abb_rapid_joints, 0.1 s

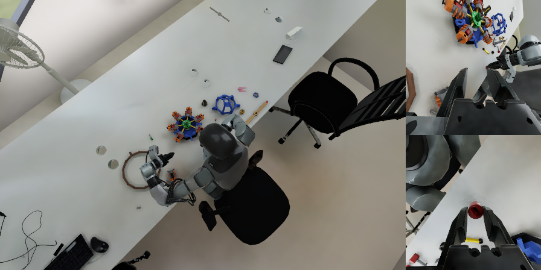R joints -54 -26 78 -41 -42 62 92, 101 -1 47, -19 20 -96, 75 67 -1, 25. L joints -36 83 -11 -2 -72 77 -57, 219 170 152, 6 -78 -62, -46 -57 68, 35. Camera -76 196 1235, 23 -20 -95, -68 -74 -1
T_ROB_R: MoveAbsJ [-54.3,-25.6,78.2,-41.4,-42.3,62.3,92.0], vmax, fine, tool0;
T_ROB_R: g_MoveTo 25.4;
T_ROB_L: MoveAbsJ [-35.8,82.6,-10.6,-1.9,-72.5,76.8,-56.9], vmax, fine, tool0;
T_ROB_L: g_MoveTo 34.6;

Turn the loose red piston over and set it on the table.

T_ROB_R: MoveAbsJ [-54.7,-25.4,78.3,-41.4,-42.6,63.2,92.0], vmax, fine, tool0;
T_ROB_R: g_MoveTo 0.0;
T_ROB_L: MoveAbsJ [-34.8,82.8,-9.7,-1.9,-73.5,77.0,-55.7], vmax, fine, tool0;
T_ROB_L: g_MoveTo 35.0;
